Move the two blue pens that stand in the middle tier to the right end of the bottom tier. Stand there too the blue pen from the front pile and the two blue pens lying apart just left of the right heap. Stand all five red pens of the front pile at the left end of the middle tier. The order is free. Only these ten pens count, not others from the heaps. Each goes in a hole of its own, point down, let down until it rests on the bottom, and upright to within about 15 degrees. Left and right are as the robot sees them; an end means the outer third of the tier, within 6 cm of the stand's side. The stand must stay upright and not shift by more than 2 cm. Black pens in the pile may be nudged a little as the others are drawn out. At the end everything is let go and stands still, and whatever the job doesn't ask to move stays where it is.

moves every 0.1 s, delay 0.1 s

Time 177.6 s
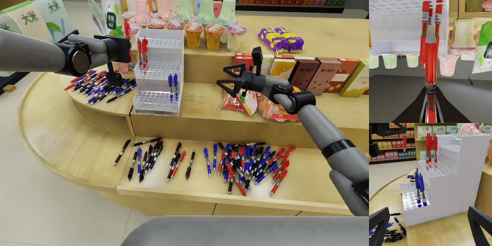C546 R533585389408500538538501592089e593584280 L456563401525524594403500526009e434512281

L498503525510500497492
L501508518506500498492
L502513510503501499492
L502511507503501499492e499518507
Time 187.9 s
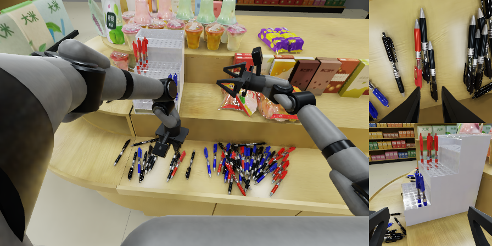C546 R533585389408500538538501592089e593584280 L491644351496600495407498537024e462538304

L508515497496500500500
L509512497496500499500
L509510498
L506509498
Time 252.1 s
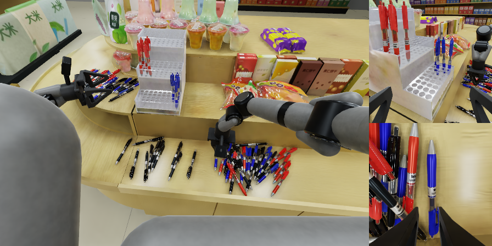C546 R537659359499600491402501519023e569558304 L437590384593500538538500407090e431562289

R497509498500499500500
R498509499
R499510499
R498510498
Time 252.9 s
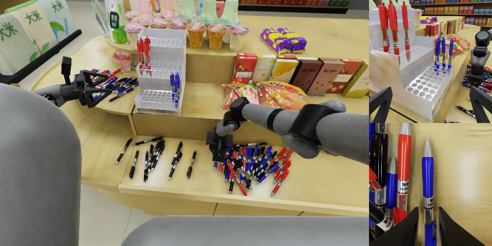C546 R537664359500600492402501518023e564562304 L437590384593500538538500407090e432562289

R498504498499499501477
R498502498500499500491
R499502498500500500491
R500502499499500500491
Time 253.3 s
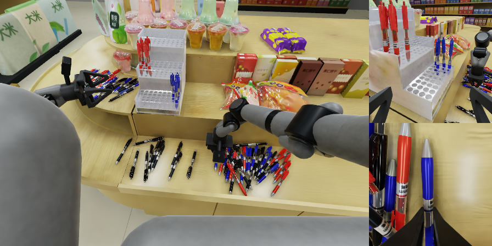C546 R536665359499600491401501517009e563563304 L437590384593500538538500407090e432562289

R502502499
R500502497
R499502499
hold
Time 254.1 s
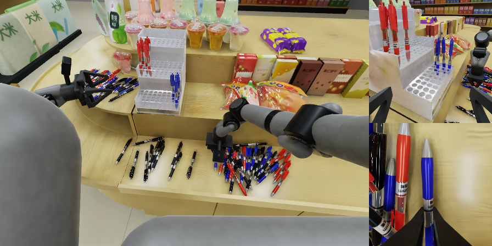C546 R536665359499600491402501517009e562563305 L437590384593500538538500407090e432562289

R500502499
R500502499
R500502499
R500502499
R500502499
R500499499
R501497499
R501488501502500500491
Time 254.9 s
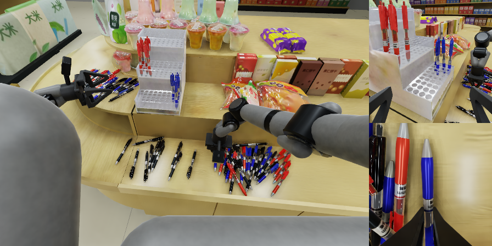C546 R535665358499599490401500516009e564562304 L437590384593500538538500407090e432562289

R503481504504501499491
R502469507508501498491
R501458510512501498491
R498453506516500498491
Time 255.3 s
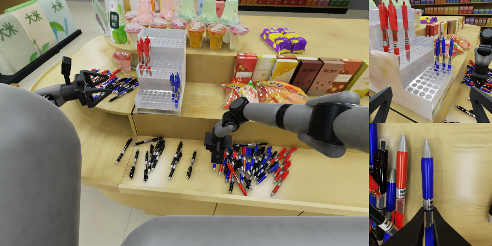C546 R532657356499600498401499517009e573554302 L437590384593500538538500407090e431562289

R499452505518500496491
R494452504519500496491
R490451506520500497491e523472490
R486452505520500497491e517476491
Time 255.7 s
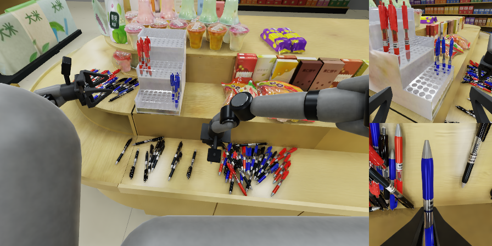C546 R529641357502598520401499516009e584543299 L437590384593500538538500407090e431562289

R487454506520500496491
R484455506519499496491
R481454508520499497491
R479455509520500497491
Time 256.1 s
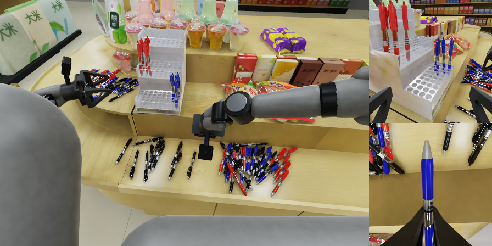C546 R521624358506589546401499515009e587536297 L437590384593500538538500407090e431562289

R477457508519499497491
R472457510519498497491
R470458510520499497491
R469460512520499498491
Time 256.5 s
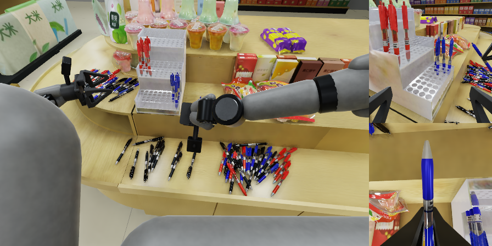C546 R511607363510570570401499515009e582531299 L437590384593500538538500407090e431562289

R468462512519498498491
R468463516519498497491
R470466520520499497491
R473471521518500497491
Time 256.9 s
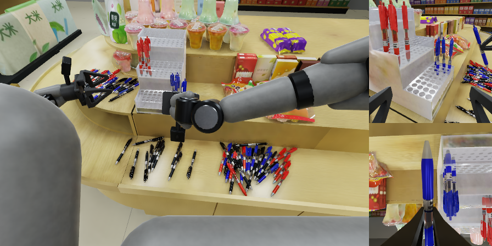C546 R500595368510552585401499512009e574530302 L437590384593500538538500407090e431562289

R474477521516499498491
R481482517513499498491
R483487519513500498491
R482489525515500498491
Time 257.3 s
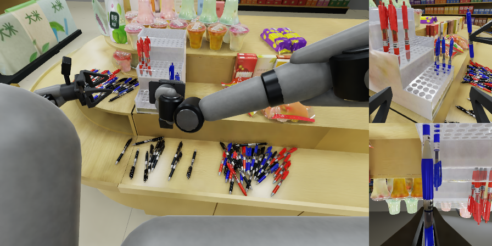C546 R491586378511530595401500511009e562532304 L437590384593500538538500407090e431562289

R486493520511500499491
R488500516509499499491
R489503518509499499491
R491504513506499499491
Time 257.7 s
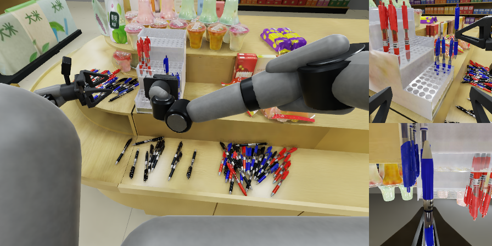C546 R487585388513515598401501513009e555537305 L437590384593500538538500407090e431562289

R493506506504499500491
R495508504504499500491
R497510503
R498505502
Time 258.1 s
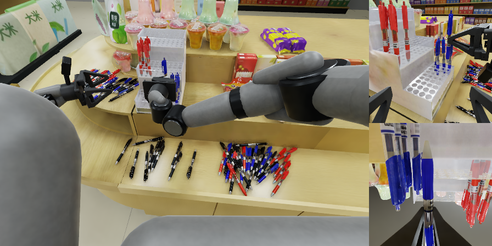C546 R486589390513511599401501513009e551541305 L437590384593500538538500407090e431562289

R497502501
R497502500
R498505500
R498505500
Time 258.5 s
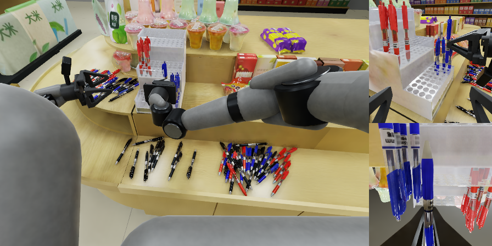C546 R486592390513511599401501513009e550544305 L437590384593500538538500407090e431562289

R498504500
R498502500
R498500500
R498498500
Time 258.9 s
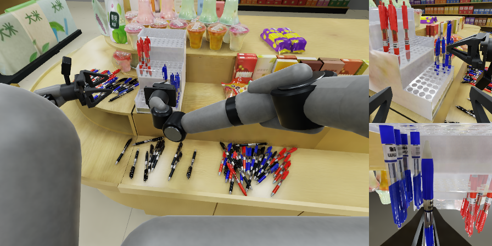C546 R486594390513511599401501513009e549545305 L437590384593500538538500407090e431562289

R498497500
R498496500
R498496501
R499498500
R499498500
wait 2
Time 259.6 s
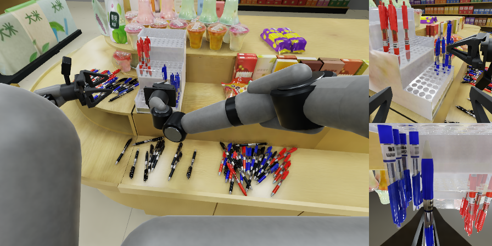C546 R485594390512511599401501512009e549546305 L437590384593500538538500407090e431562289

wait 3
R500501500
R499503500500500501492
R498505500
R498508499
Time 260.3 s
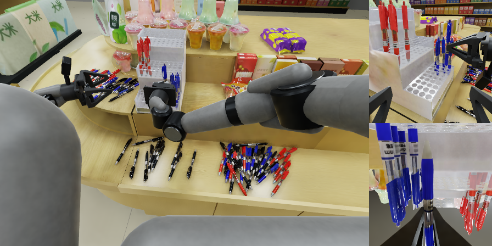C546 R485593390512510599401500512009e549546305 L437590384593500538538500407090e431562289

R499511499
R499512499
R499513499
R499515499
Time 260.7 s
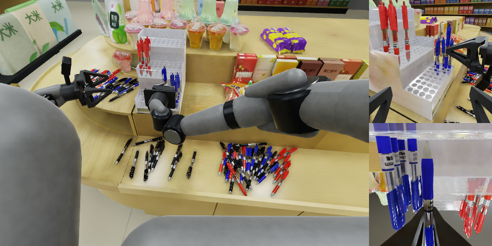C546 R485596390512510599401500512009e548548305 L437590384593500538538500407090e431562289

R499517499
R499517499
R498514498
R498512498
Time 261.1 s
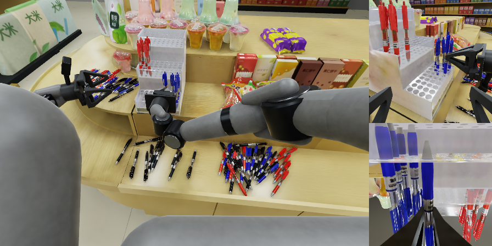C546 R485601390512510599401500512009e547552304 L437590384593500538538500407090e431562289

R498510499
R499511499
R500511499
R499508499
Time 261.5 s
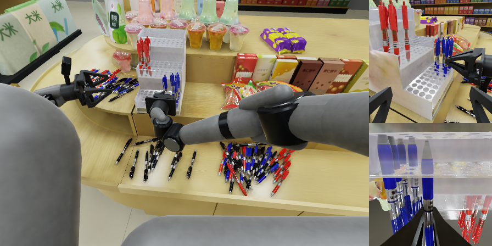C546 R485605390512510599401500512009e545554303 L437590384593500538538500407090e431562289

R499507499
R499507499
R499507499
R499505499
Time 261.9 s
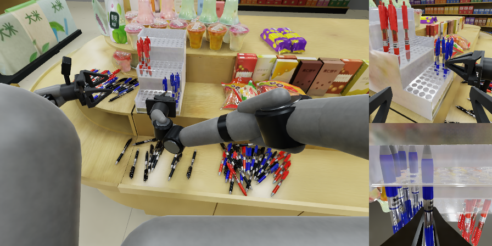C546 R485606390512510599401500512009e545555303 L437590384593500538538500407090e431562289

R499503499
R499502499
R499503499
R499502499
R500502500
hold
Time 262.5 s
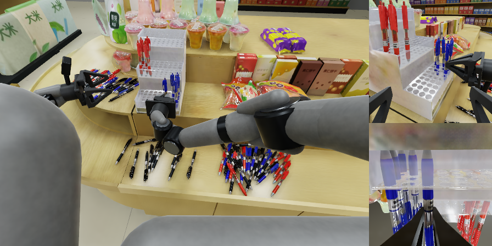C546 R485607390512510599401500512009e545556303 L437590384593500538538500407090e431562289

hold
R501501499501500502492
R502502497504500503492
R503503497505500503492
R503504496505500504491
R501502497502500503492
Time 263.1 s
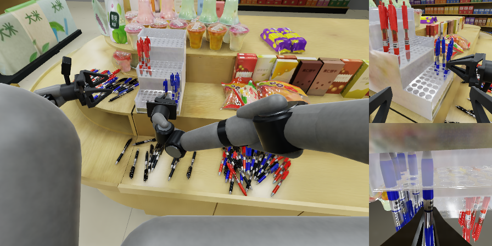C546 R485607389510504599401494510009e544558302 L437590384593500538538500407090e431562289

R500502499
R501501500500501500514
R501501500500501500509
R500501499500500501506
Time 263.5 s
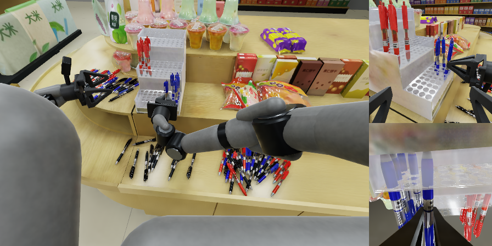C546 R485607389510503599401494510018e544559302 L437590384593500538538500407090e431562289

hold
R502502500
hold
R500501498
R500501496
R500500490
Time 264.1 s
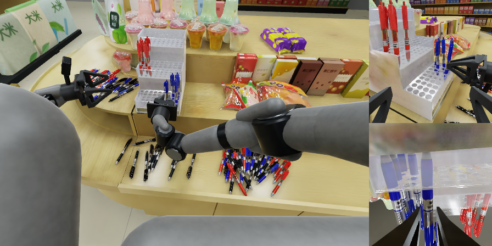C546 R485607388510504599401493511018e545559302 L437590384593500538538500407090e431562289

R499499485
R499494481500500499513
R500492480501500499513
R500492485501500500507
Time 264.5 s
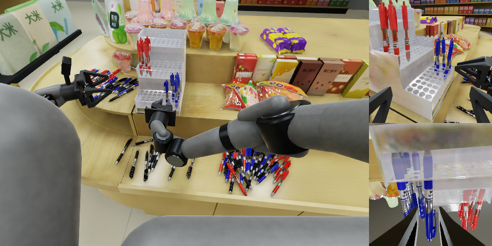C546 R484607381511505599401494511026e546557302 L437590384593500538538500407090e431562289

R501494488
R501494490
R500495491
R501495493
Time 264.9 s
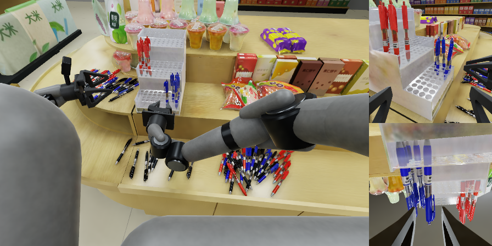C546 R484604375511505599401493511029e548555303 L437590384593500538538500407090e431562289

R501496494
R501497496
R501497496
R501497495
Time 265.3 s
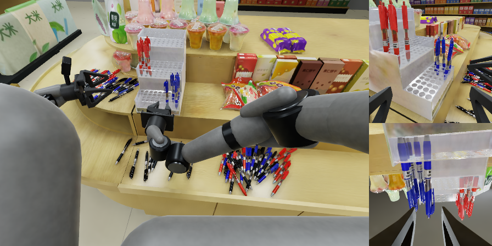C546 R484603373511505599401493511029e548553303 L437590384593500538538500407090e431562289

R501496494
R500497497
hold
hold
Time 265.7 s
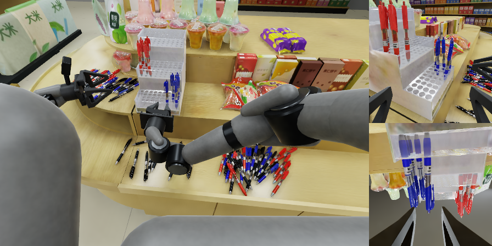C546 R483603371511505599401493511029e549552303 L437590384593500538538500407090e431562289

hold
hold
hold
hold
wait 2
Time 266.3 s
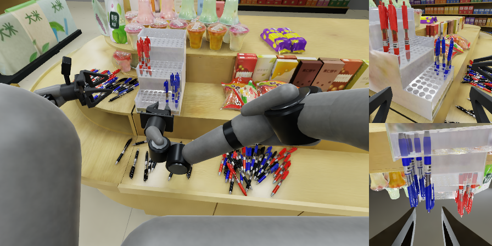C546 R483602372511504599401493511029e549552303 L437590384593500538538500407090e431562289

hold
hold
hold
hold
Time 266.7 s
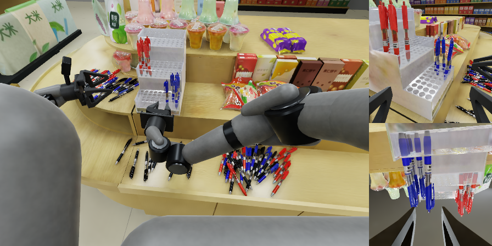C546 R483602372511504599401493511029e549552303 L437590384593500538538500407090e431562289

hold
hold
hold
hold
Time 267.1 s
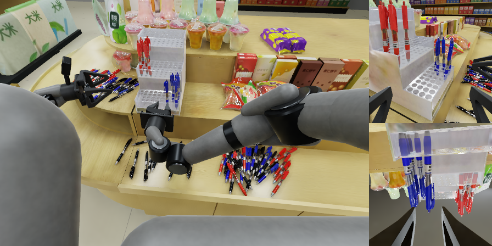C546 R483602372511504599401493511029e549552303 L437590384593500538538500407090e431562289

done
